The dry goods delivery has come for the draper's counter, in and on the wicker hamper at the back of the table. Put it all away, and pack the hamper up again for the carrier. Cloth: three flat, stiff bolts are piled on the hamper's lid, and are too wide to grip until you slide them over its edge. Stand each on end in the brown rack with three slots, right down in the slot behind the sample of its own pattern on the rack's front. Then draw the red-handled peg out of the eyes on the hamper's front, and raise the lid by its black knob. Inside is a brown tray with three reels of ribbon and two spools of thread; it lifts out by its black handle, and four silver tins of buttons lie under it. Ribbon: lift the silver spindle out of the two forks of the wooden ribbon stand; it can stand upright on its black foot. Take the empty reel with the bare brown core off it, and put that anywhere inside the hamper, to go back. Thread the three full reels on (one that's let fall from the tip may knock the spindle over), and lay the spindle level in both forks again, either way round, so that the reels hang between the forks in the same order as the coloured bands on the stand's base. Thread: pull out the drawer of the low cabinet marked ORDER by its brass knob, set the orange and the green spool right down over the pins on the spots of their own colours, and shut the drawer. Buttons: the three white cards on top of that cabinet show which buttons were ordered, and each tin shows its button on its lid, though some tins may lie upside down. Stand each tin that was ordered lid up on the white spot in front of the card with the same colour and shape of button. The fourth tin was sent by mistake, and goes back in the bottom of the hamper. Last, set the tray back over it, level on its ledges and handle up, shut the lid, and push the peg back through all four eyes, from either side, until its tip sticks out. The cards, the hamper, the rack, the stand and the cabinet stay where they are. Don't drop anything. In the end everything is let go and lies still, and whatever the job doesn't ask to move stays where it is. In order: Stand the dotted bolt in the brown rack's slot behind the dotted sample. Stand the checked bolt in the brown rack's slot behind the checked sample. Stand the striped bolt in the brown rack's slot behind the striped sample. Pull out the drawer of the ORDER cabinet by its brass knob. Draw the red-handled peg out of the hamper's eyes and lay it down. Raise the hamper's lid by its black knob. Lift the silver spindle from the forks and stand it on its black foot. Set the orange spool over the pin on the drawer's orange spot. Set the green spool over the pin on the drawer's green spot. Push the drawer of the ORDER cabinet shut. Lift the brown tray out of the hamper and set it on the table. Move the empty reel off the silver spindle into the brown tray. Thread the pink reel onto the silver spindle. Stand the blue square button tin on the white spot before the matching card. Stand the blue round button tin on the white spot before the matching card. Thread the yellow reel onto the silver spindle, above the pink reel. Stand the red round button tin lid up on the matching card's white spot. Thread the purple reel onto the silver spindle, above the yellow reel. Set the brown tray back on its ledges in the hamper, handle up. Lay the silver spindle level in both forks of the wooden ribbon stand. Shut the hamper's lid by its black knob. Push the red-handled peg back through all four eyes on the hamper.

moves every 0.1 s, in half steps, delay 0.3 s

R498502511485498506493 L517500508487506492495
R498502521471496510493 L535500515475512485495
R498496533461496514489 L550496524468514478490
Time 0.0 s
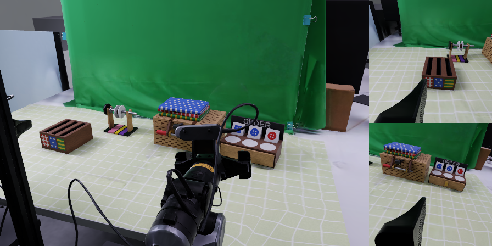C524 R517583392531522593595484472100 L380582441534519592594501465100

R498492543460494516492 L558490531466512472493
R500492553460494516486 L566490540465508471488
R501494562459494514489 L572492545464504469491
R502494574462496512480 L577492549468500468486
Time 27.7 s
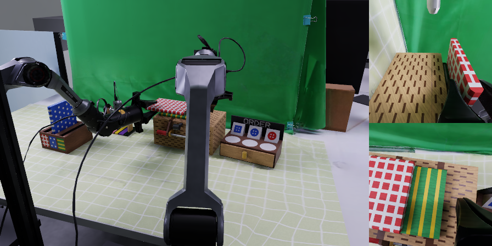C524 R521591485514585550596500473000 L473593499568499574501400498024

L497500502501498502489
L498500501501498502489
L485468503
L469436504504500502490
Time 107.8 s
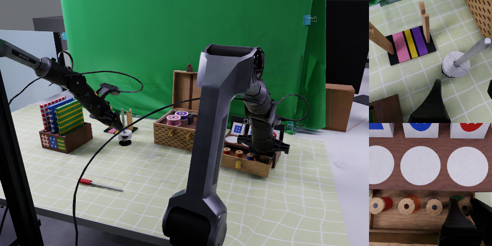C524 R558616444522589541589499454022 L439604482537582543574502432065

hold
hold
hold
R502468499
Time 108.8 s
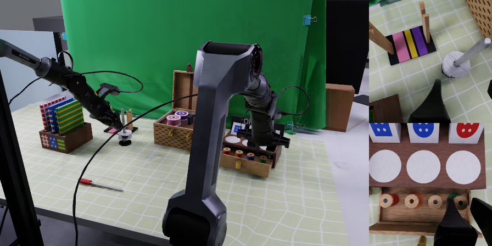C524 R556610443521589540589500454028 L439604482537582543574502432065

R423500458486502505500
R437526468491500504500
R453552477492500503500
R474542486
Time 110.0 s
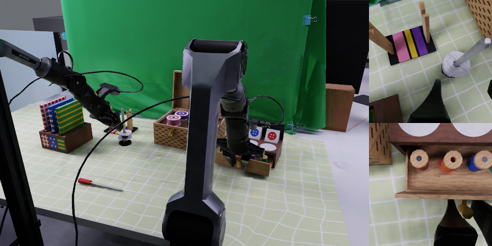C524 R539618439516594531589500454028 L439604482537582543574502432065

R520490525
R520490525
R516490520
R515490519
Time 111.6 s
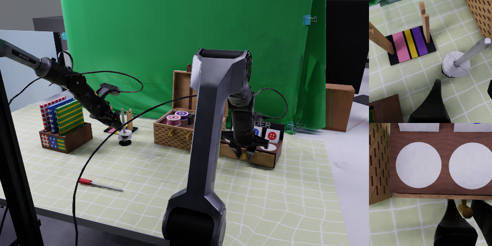C524 R545618451517594531589499454028 L439604482537582543574502432065

hold
R498476487
R494454473
R485420479502498499500
R474400486
R470392499500498500500
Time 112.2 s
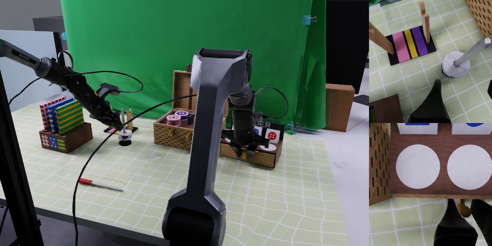C524 R546616451517593532589500454028 L439604482537582543574502432065

R466384511502498499500
R447404532503498498500
R432426546503496498500
R424460555503496498500
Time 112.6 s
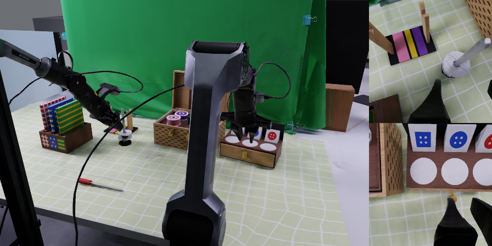C524 R545599450518592534589499454028 L439604482537582543574502432065

R425486557503496498500
R432506549
R435510550501498497500
R434508553502498496500
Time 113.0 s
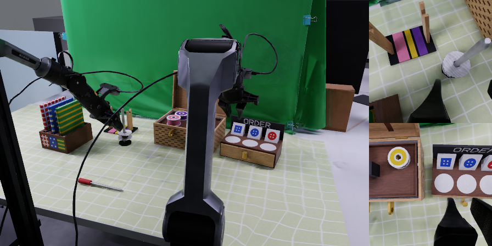C524 R535586459519590539590500456028 L439604482537582543574502432065

R437506550
R436506551502498496500
R434508553502498496500
R437508550502498496500
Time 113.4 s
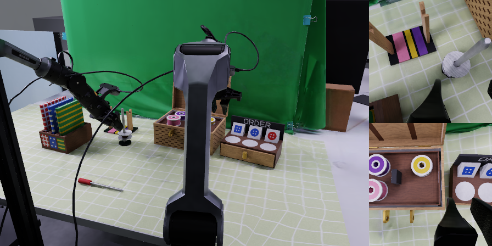C524 R525586469520588542590500457028 L439604482537582543574502432065

R436506551504498495500
R438506547
R443506544502498496500
R457508529
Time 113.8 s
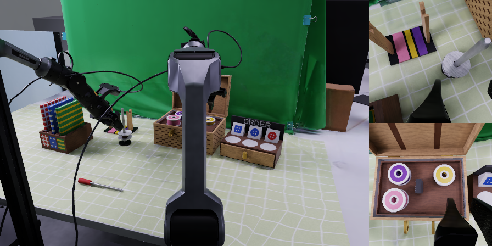C524 R515586479520587546591501458028 L439604482537582543574502432065

R468520520
R476526514498500497500
R479530512
R482528510
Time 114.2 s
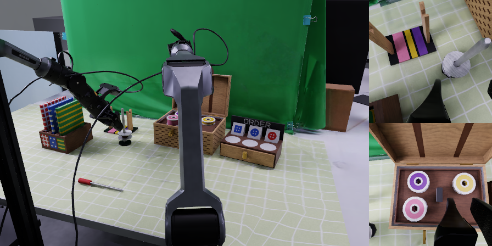C524 R507586486521585548591501459028 L439604482537582543574502432065

R480522509502498499500
R481518508
R481518511
R481522508
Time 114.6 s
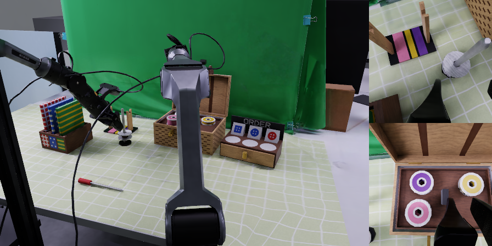C524 R506590488522585547591500459028 L439604482537582543574502432065

R483524507
R485516506
R486506505
R488502503
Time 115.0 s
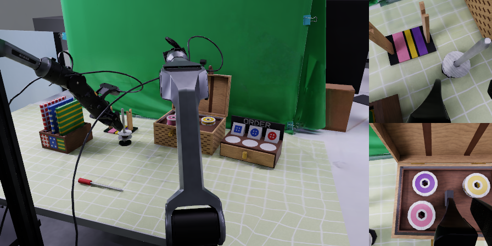C524 R505592490521585548591500459028 L439604482537582543574502432065

R488502503
R489502502
R489502502
R491502501
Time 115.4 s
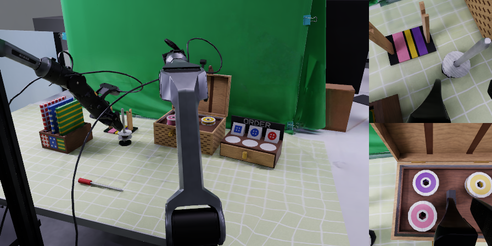C524 R504593490522585548591500459028 L439604482537582543574502432065

R494502502
R497504499
hold
hold
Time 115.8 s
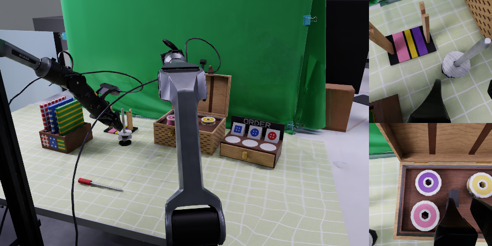C524 R503593490522585549591500460028 L439604482537582543574502432065

hold
R507518503
R513534505499502498500
R515546507499502498495
R516554509497502499495
R514552510
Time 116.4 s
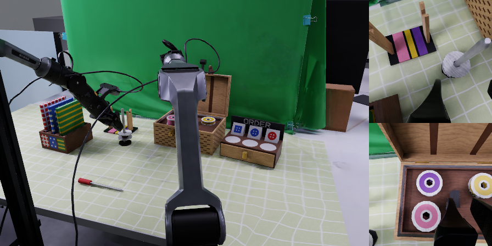C524 R503594491522584549592500460028 L439604482537582543574502432065

R515548511
R516532506
R514518500
R513508498
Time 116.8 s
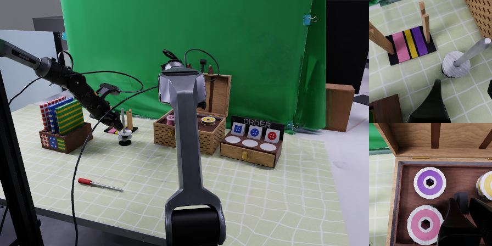C524 R503601493522585549592499460023 L439604482537582543574502432065

R513504498
R512502497500502500477
R513502498500502500477
R511502498500502500489
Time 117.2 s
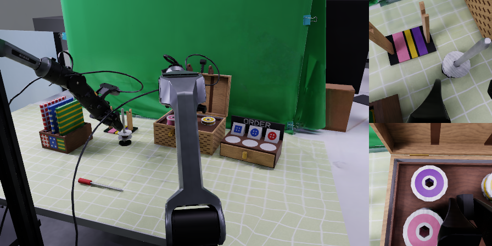C524 R503604493522585549592499460023 L439604482537582543574502432065

R509500499500502500489
R508500497500502500489
R503482498
R496462498500500500490
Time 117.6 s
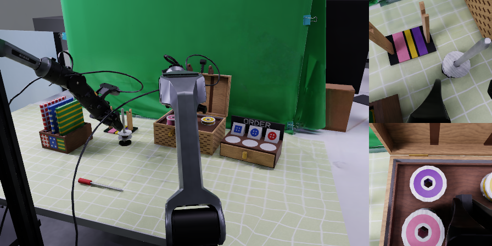C524 R504604493522585549592500460012 L439604482537582543574502432065

R493442497
R492424498
R482406495501496502490
R474394491
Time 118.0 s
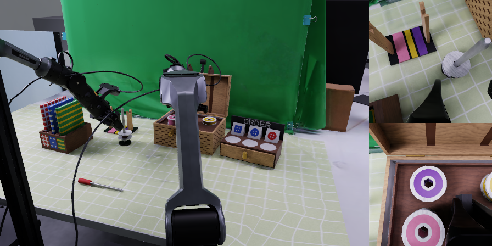C524 R504604493522585548591499459012 L439604482537582543574502432065

R457418469504494502490
R439444450506492501490
R434466450506492501490
R428476452507492500490
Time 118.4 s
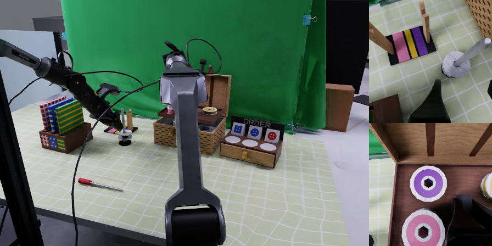C524 R504593492522586547591498459012 L439604482537582543574502432065

R428478448508492502490
R434476450508492502490
R432476450508492502490
R429476447508492502490
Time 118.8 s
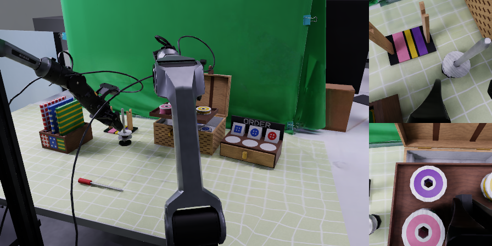C524 R497591482522586546592498461012 L439604482537582543574502432065

R432478450508494502490
R431478445508492502490
R430480444508492502490
R435480448507492503490
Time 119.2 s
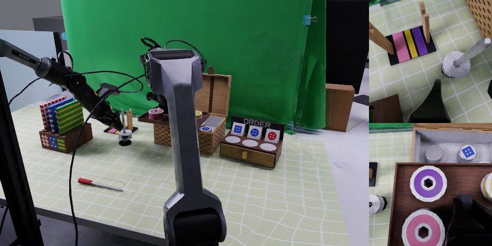C524 R489591472521586546593497462012 L439604482537582543574502432065

R434480446507494503490
R435482440506494501490
R439484443506494501490
R438486441504494502490
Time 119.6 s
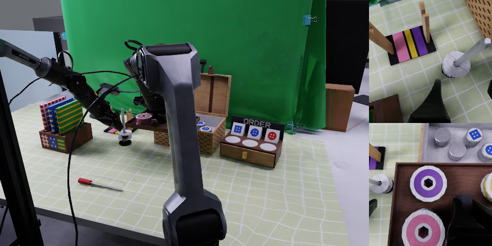C524 R481591462520586547593497464012 L439604482537582543574502432065

R435488438504494502490
R440488441504494502490
R447512451503494501490
R457536462
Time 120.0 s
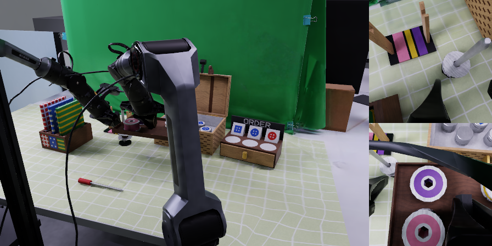C524 R472591452519586548594498466012 L439604482537582543574502432065

R464542472
R471554486504496502490
R476566497504494502490
R481564501503494501490
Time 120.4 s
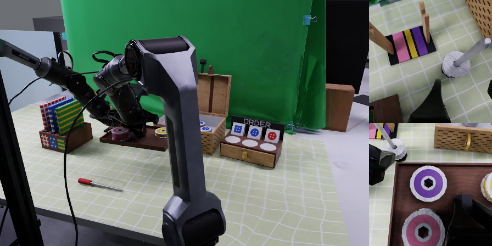C524 R466595444519585548595498467012 L439604482537582543574502432065

R482562502
R482554502
R482550502
R481538501
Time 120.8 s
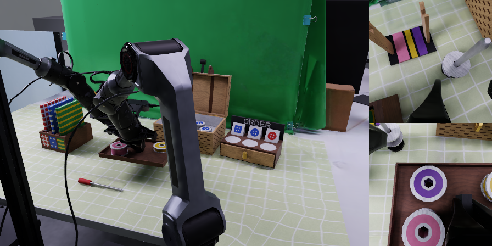C524 R465606443518585549595498468012 L439604482537582543574502432065

R483530500
R483524500
R486520500
R486516500
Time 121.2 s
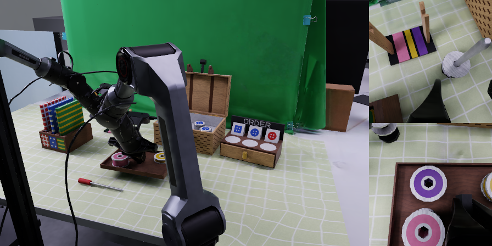C524 R465615443518585549595498468012 L439604482537582543574502432065

R486512500
R488512501
R490512500500498500490
R491514501
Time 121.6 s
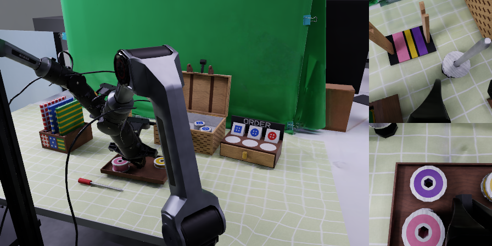C524 R465619443518585550595499468012 L439604482537582543574502432065

R491508501
R491502501
R493500500
R493500500
